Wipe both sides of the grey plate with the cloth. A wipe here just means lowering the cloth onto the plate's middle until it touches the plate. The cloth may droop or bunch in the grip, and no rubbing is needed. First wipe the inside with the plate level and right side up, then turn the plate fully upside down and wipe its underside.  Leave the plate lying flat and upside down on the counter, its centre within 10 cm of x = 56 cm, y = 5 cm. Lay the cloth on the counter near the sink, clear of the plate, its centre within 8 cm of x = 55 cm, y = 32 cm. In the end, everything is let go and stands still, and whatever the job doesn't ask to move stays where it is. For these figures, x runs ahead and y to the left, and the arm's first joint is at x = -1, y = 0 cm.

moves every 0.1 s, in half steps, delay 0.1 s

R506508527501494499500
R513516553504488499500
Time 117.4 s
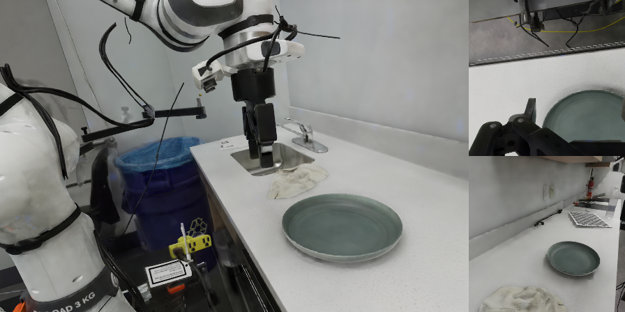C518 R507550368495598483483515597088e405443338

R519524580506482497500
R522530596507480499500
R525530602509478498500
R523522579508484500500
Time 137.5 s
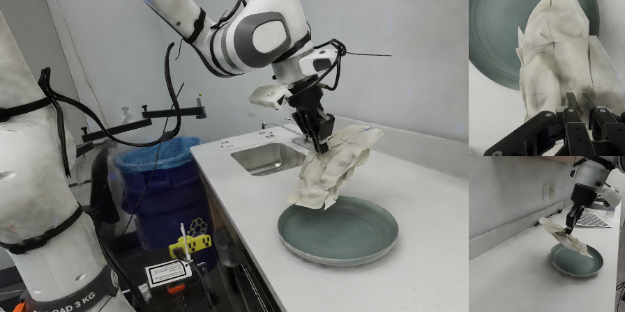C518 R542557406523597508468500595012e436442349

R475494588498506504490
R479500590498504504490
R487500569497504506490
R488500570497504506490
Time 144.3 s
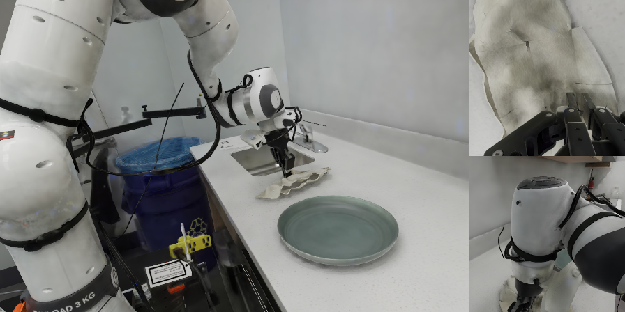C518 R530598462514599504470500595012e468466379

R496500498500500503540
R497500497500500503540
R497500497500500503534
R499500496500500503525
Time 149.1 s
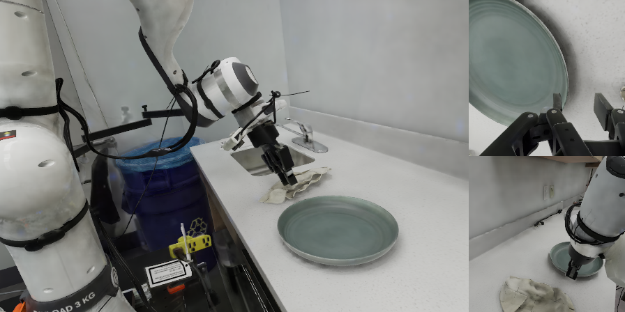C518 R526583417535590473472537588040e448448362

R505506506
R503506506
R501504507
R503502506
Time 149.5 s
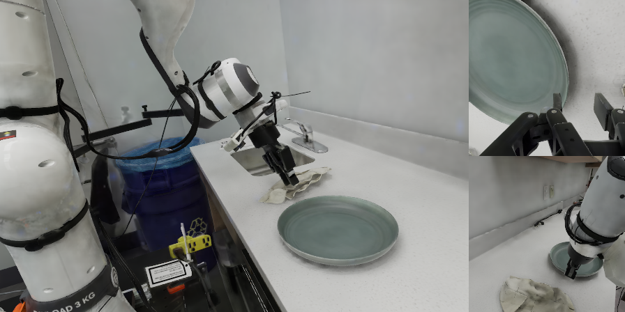C518 R527583417535590474472537588040e449448363

R504500504
R504498504
R504498502
hold
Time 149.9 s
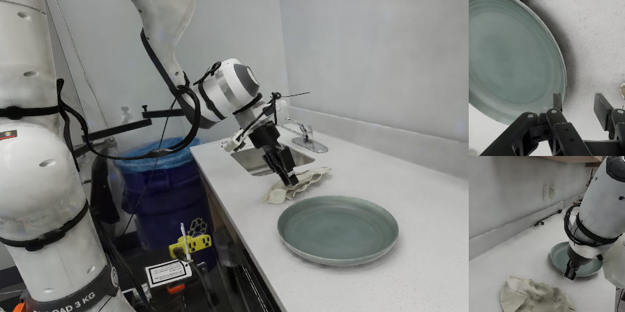C518 R527583418535590474472537589040e449448363

hold
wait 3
R510518496
R524536494
R530550492497500500493
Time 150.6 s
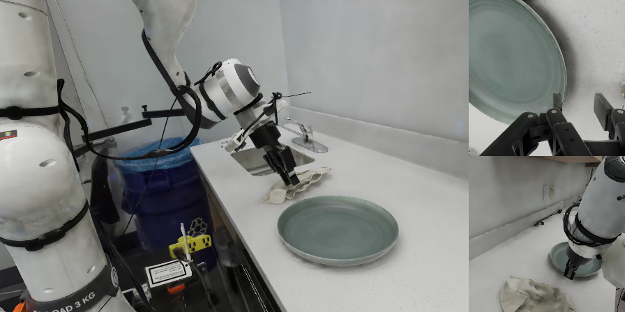C518 R528584417536589473472538588040e451449364

R531556493500500500493
R527554497500500500494
R521546500
R518536502
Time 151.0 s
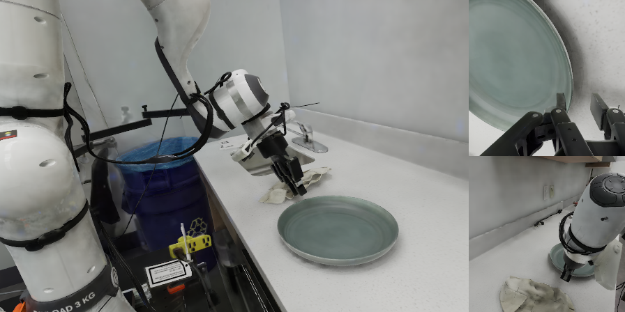C518 R532592415535589471472540587032e455452367

R515528502
R513522502
R511520501
R508516500
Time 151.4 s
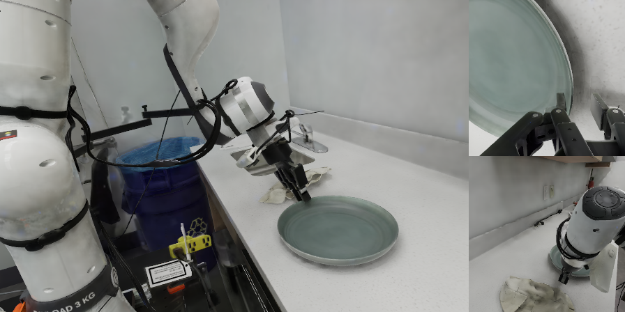C518 R534595415536589471472540587032e458454369

R508516500
R507516499
R506512500
R504510502
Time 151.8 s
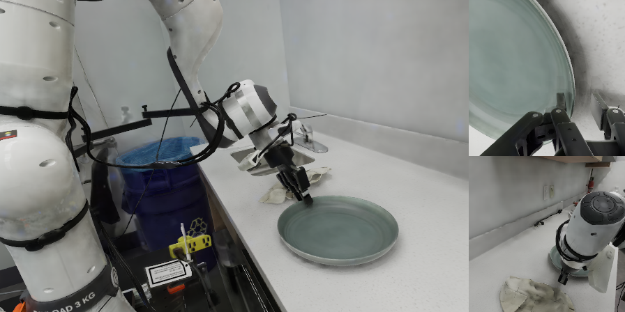C518 R535597414536589471472540587032e460455369

R501506504
R501504504
R501502504
R501502504
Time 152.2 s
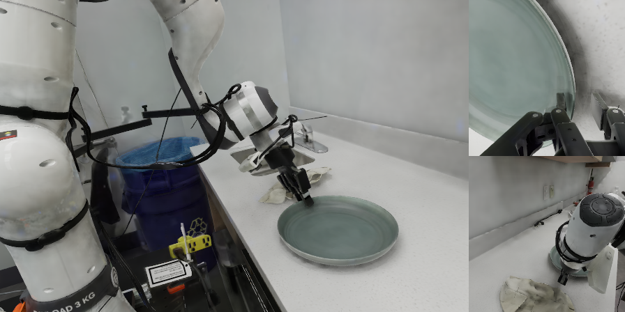C518 R535598414536589471472540587032e460455370

hold
hold
hold
hold
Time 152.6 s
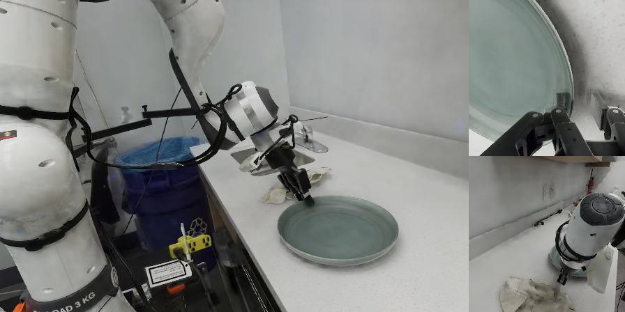C518 R535598414536589472472539588032e460455370

hold
hold
hold
hold
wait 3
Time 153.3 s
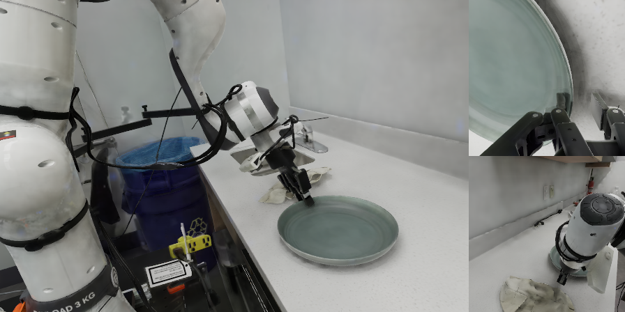C518 R535598415536589473472538588032e460455369

hold
hold
R499500499500500500468
R499500499500500500468
R499500499500500500471
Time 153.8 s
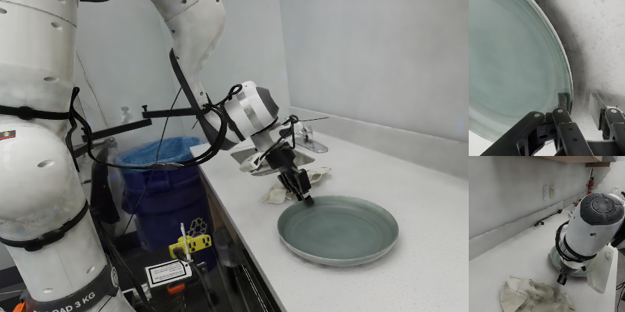C518 R535598415536589473472538588021e460455369

R499498499500500500480
R497500500500500500489
R496500501500500500495
R497500500500500500495
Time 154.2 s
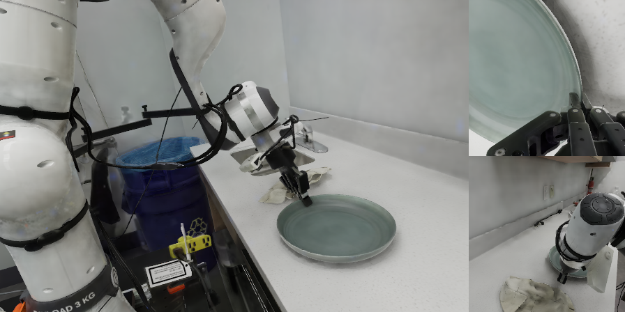C518 R535598414536589472472538588006e460455369

R497500500500500500495
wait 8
R497480500510500505495
R499462501520500507495
R503430500535500512495
R511400498546500515495
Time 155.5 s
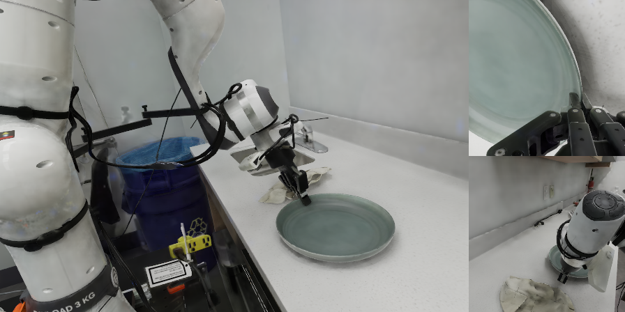C518 R535596415534592478472532590006e458453366

R519380491552498515495
R523372487554498515495
R523378484550496514495
R516408485536496507495
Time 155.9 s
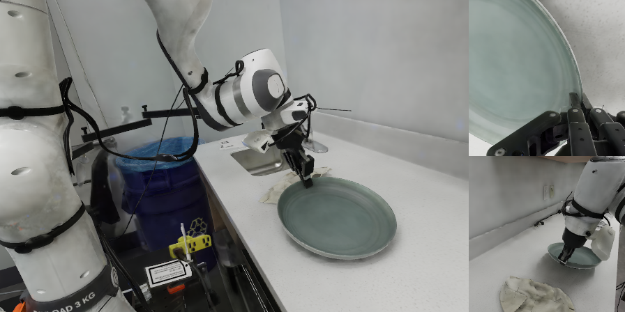C518 R538581415524597503472504596006e451447357

R518412487535494506495
R515436492527494503495
R520426492535496506495
R526414487541496509495
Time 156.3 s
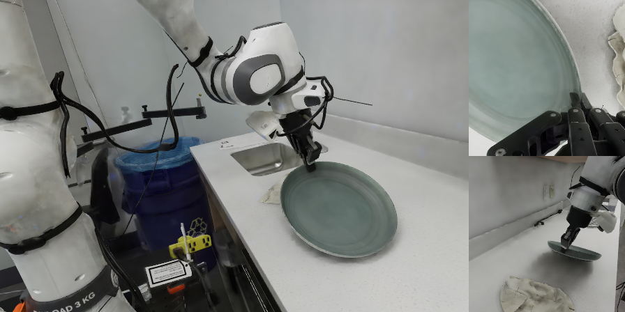C518 R540572413520596519472487595005e444444352

R528402483549496512496
R529392482553494514496
R530390486556494514496
R530392489557494513496
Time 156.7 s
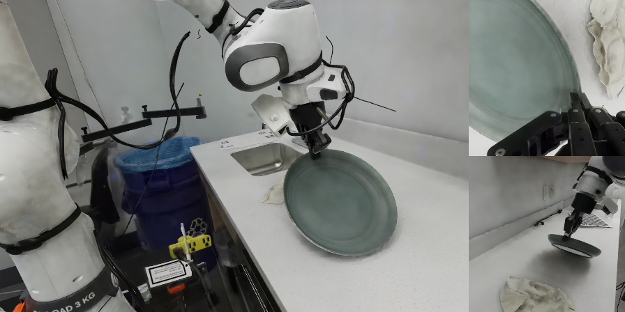C518 R542561409513590541476463590005e439443349

R527398489557494513496
R529400487559494511496
R529404484560494510496
R531408483560496510496
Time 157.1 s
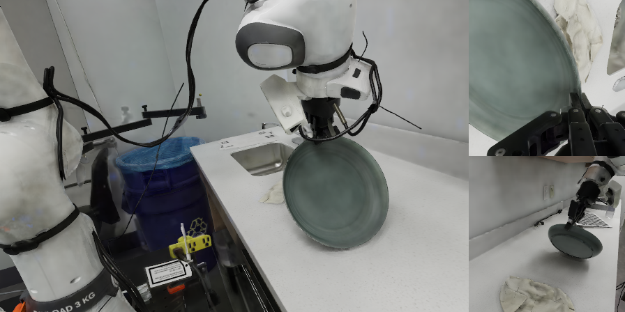C518 R543551406505577563480439577005e438442345

R532416482562496509496
R533424483562498509496
R538438485562498509496
R542448484560498510496
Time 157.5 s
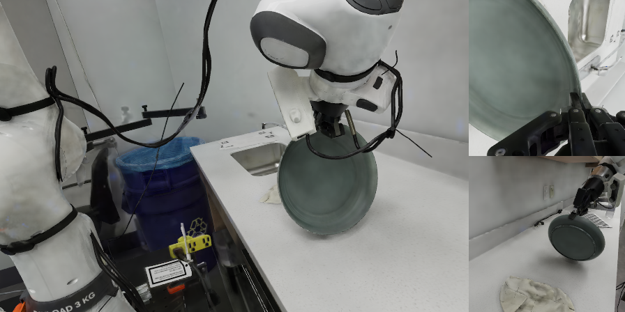C518 R543542402500557582487418556005e441443342

R543460485560498510496
R546468485561498507496
R546482485561500507496
R545492487558500507496
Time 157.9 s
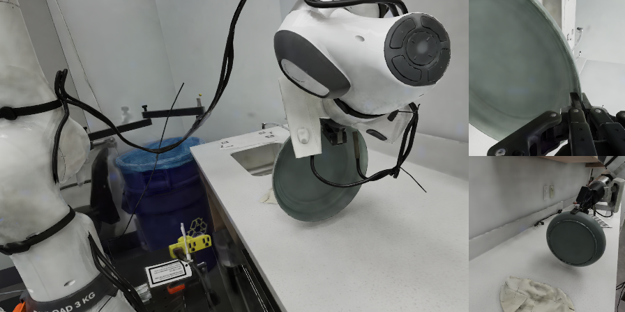C518 R543539400496532595495405532005e450445341

R544494489545500502496
R543494491537502499496
R541492492531502499496
R537488493530502497496
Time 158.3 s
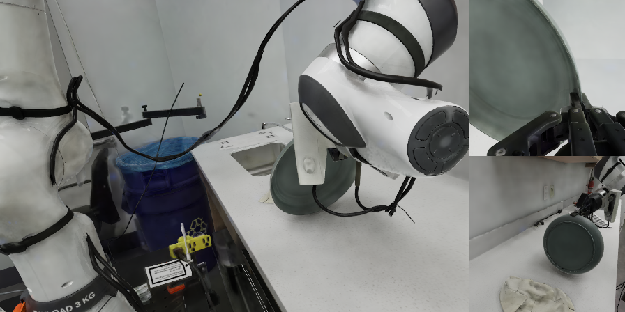C518 R544543400495515599501401515005e461450339

R536484492524502497496
R536486492523502495496
R534486490522502494496
R534482490517502492496
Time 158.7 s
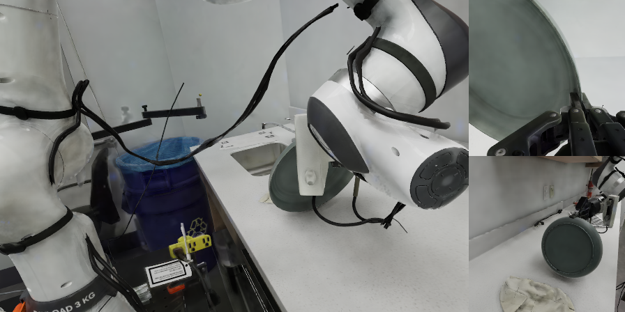C518 R544544400495507600504400507005e466452339

R534480490515502492496
R534478490512502492496
R533474492510502491496
R531474493510502491496
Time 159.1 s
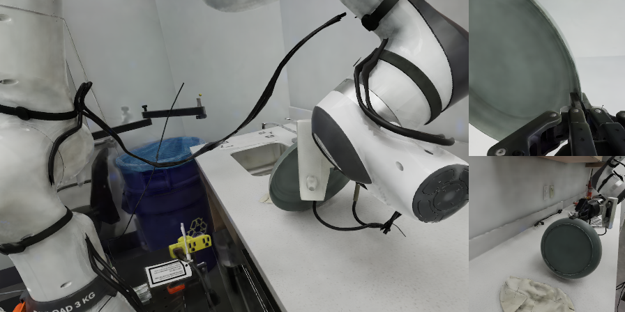C518 R545545400494505600504400506005e468453338

R530474492510502491496
R527480491507502493496
R519490494504502496496
R510498496
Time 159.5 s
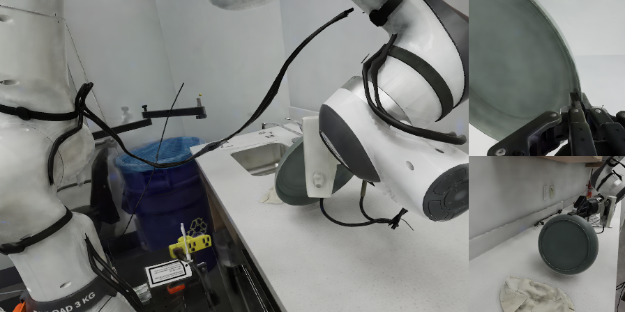C518 R548542399496502600501400502005e469454338

hold
hold
hold
hold
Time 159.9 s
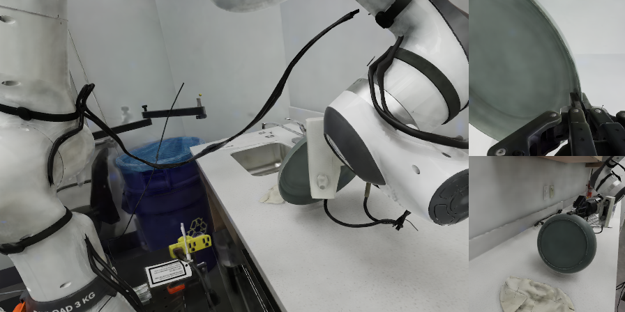C518 R549542399496501600500400501005e470455338

hold
hold
hold
R497498503
R497498503
R497498503
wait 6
R497504500
R497512500
R497518500
R497524500
R499526499
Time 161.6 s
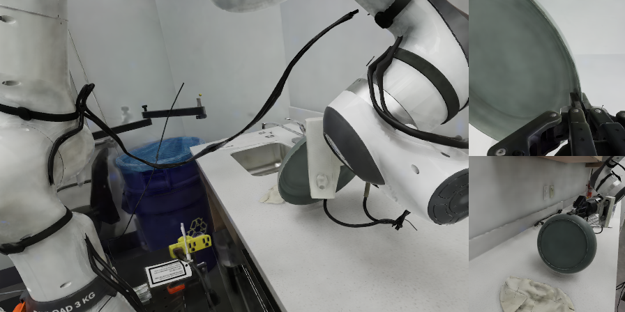C518 R549542399496501600500400501005e470455338

R500526500
R501526499
R503526500
R509526492497500497514
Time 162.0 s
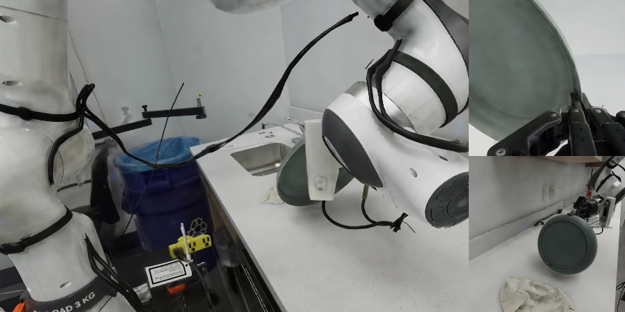C518 R548543399496501600501400501005e470455338

R513524485493500495507
R519532467486498494512
R524540452479498492500
R526554436472496490513
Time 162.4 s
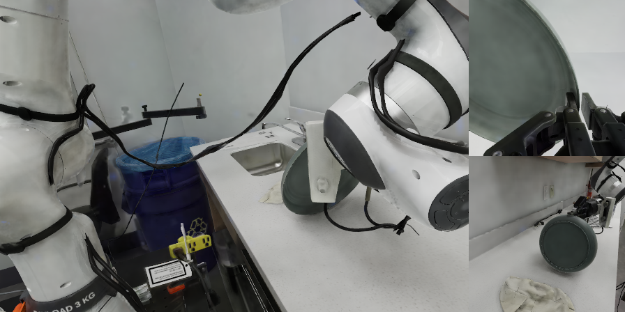C518 R550544396497503600500400503018e470455337

R528566426467494490509
R528576423464492490515
R526584425464490490508
R526592430464490490514
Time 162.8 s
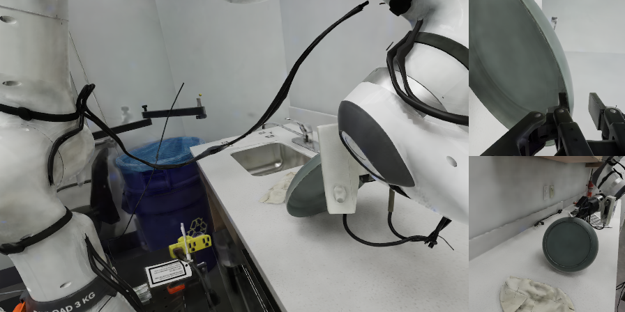C518 R553549385496518598496402518035e470455336

R527600435464490490508
R525608442464488490515
R522612444462488491508
R521618451462488491515
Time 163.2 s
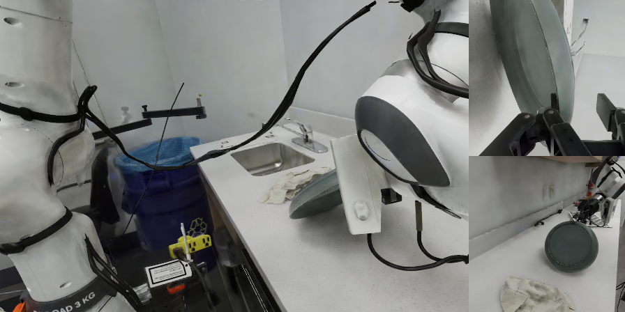C518 R555559377495533594491406533052e472457336

R519622456462488491508
R519626464462488491515
R516628470462488491508
R514626477465488491513
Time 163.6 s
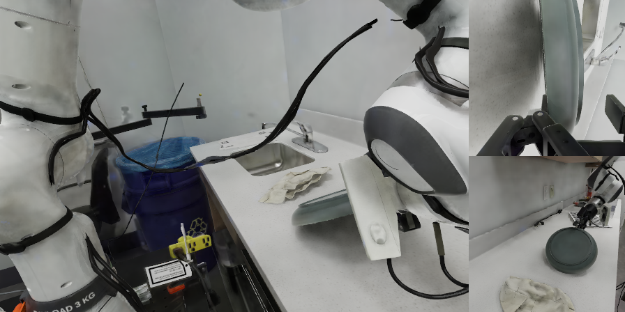C518 R557573372495548588487413547068e476459337

R509622481468490491506
R508612485471490492510
R506606486472492493505
R505582482479492495505
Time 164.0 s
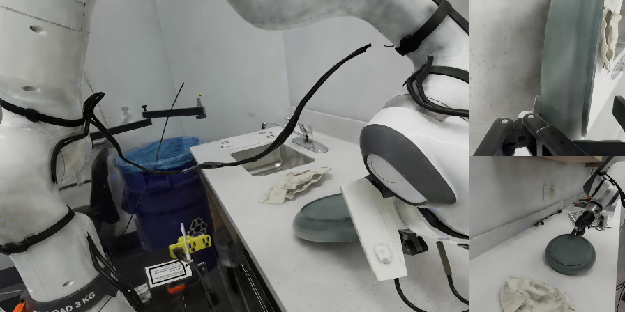C518 R558586371495559581484420558079e479462339

R507562478485492495500
R509544465489492497500
R513534455492492497500
R518530448492492497500
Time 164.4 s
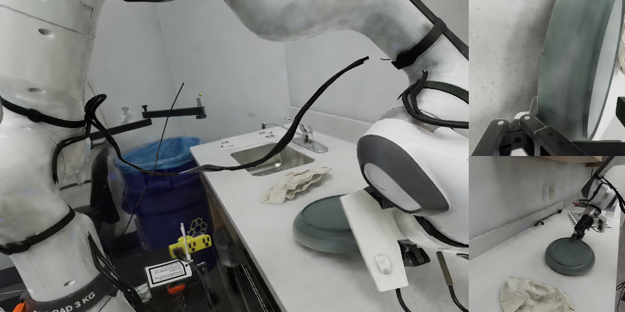C518 R558590369496562578484422561080e480463340

R518528448494492497500
R512528460496492498500
R510528464497492500500
R506526468497490500500
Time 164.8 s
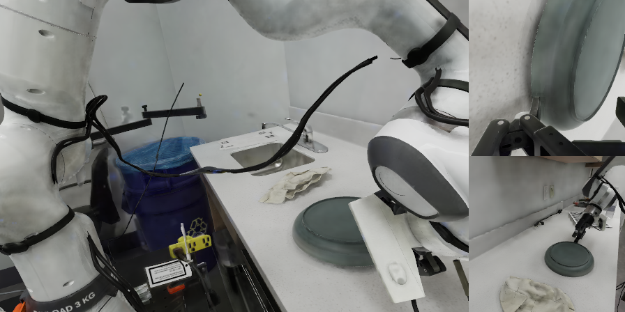C518 R561590364497564577483424562080e481464339

R506526468499490501500
R504526472499490501500
R504528472499490501500
R504528472499492501500
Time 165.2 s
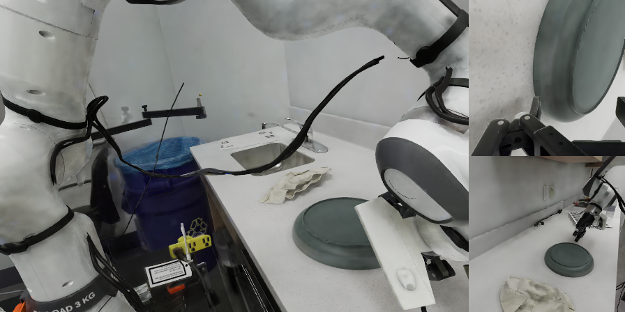C518 R562590361497564577483424562080e482465338

R503528470499492501500
R503528473499490501500
R500526479499490501500
R499526484499490501500
